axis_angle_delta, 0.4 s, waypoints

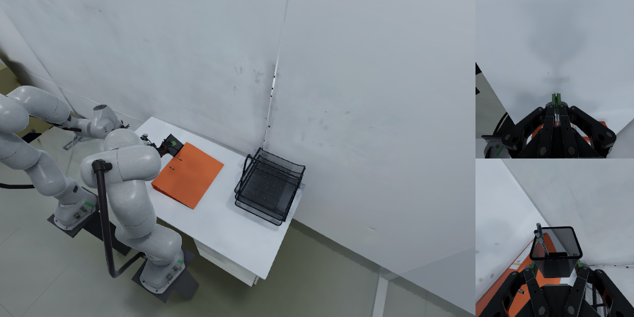R 480 6 174, 89 -9 -46, 36 -50 79, 77. L 378 262 78, -2 -16 -99, 100 3 -2, 5. Camera -92 -736 1238, 52 28 -81, 48 -88 0

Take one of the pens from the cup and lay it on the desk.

right position: 0.0 0.0 0.0; rotation: -0.63 -0.36 0.68 0.1; gripper: 3.8
left position: -2.3 0.3 -5.2; rotation: -0.34 -0.64 0.68 1.7; gripper: 0.0
